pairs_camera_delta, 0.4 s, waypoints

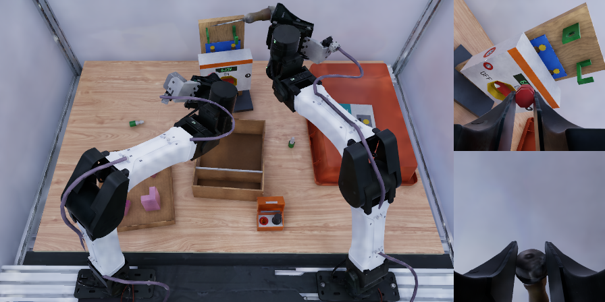R 136 -346 886, 28 -83 48, -5 48 87, 31. L -42 -188 917, -30 -74 60, 46 -67 -58, 18. Camera 947, -1 -51 -86

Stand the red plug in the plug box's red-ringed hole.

R: position x=+0 y=+13 z=+38 rotation rx=-1.5 ry=+1.6 rz=+0.2 grip=-5 | L: rotation rx=+0.0 ry=+0.1 rz=+0.0 grip=-18
